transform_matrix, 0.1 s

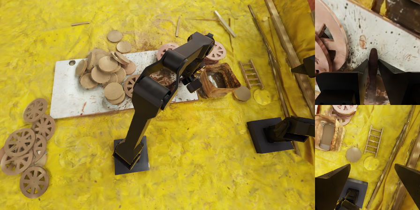R 212 -351 210, 28 8 -96, 25 -97 0, 86. L 314 43 29, 8 13 -99, -90 -42 -13, 16. Camera 14 189 609, 30 -3 -95, -13 -99 -1
right matrix: 0.926 0.252 0.283 0.212 0.240 -0.968 0.077 -0.351 0.293 -0.003 -0.956 0.210; gripper: 0.086
left matrix: 0.427 -0.900 0.083 0.314 -0.900 -0.416 0.129 0.043 -0.081 -0.130 -0.988 0.029; gripper: 0.016

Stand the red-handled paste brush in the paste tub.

left matrix: 0.429 -0.900 0.082 0.314 -0.900 -0.417 0.128 0.043 -0.081 -0.128 -0.988 0.029; gripper: 0.000
